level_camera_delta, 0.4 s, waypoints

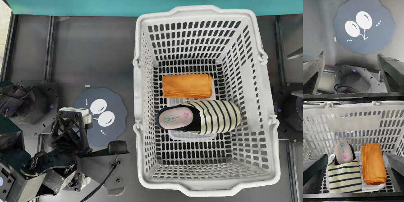R 254 408 150, -93 36 2, 2 0 100, 63. L -157 496 43, 10 92 38, -8 39 -92, 63. Camera 799, -4 97 24, 100 4 0

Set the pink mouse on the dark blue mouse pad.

R500500500500500500500 L614485537481487493501
